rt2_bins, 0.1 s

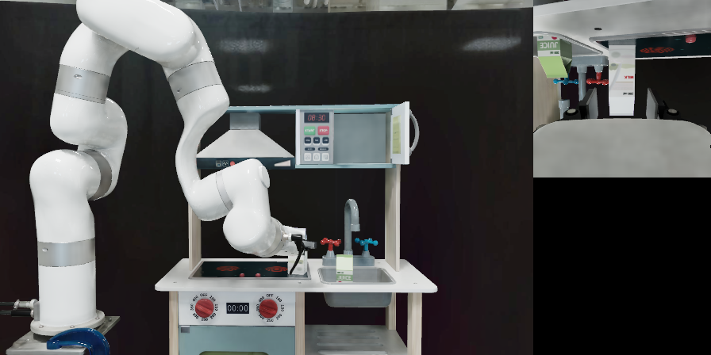R 405 175 77, 28 92 -29, -96 29 0, 54. Camera 385 -857 269, -3 100 -4, 100 3 -1

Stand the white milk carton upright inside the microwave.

0 130 137 125 128 128 129 98
